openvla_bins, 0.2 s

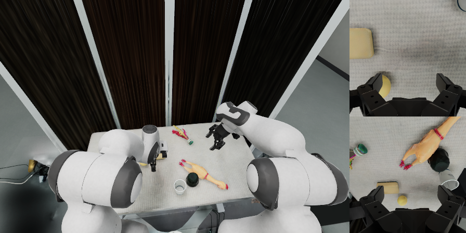R 205 156 1012, -52 64 56, 12 70 -70, 85. L -131 290 1043, -4 71 71, 14 71 -69, 85. Camera 1071, 3 -71 -71

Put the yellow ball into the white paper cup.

128 128 128 128 128 128 255 113 122 137 128 128 129 254
